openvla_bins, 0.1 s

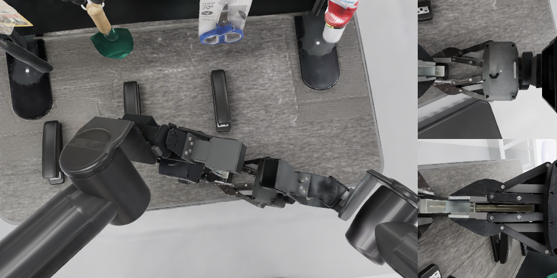R 32 70 926, -85 -11 51, 23 -96 18, 29. L 5 53 873, 46 28 84, -24 95 -18, 12. Camera 942, 0 -19 -98

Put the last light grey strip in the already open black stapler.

128 128 128 128 128 128 0 128 128 130 128 128 128 0
